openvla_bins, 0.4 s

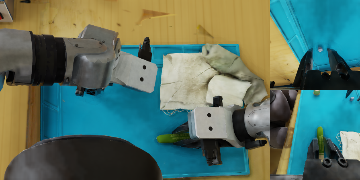R 72 78 859, -78 22 59, -8 -96 25, 13. L -66 -15 868, -10 27 96, -23 93 -28, 30. Camera 853, 8 -26 -96

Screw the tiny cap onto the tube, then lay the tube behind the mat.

128 128 128 128 128 128 0 128 129 127 126 128 126 0
